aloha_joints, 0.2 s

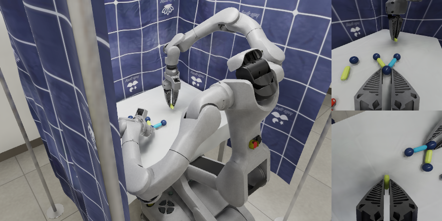R joints 52 -21 -140 -91 22 20 55, 495 -90 54, -1 0 -100, 35 94 0, 16. L joints 97 59 -15 -134 -38 40 -37, 420 127 26, 41 -67 -62, -85 -52 0, 31. Camera -465 763 889, 63 -53 -56, -65 -76 0
[1.697, 1.038, -0.259, -2.339, -0.666, 0.705, -0.645, 0.26, 0.905, -0.364, -2.438, -1.589, 0.388, 0.341, 0.968, 0.14]

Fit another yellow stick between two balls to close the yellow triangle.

[1.697, 1.038, -0.259, -2.339, -0.666, 0.705, -0.645, 0.20, 0.888, -0.310, -2.385, -1.537, 0.329, 0.471, 0.976, 0.00]
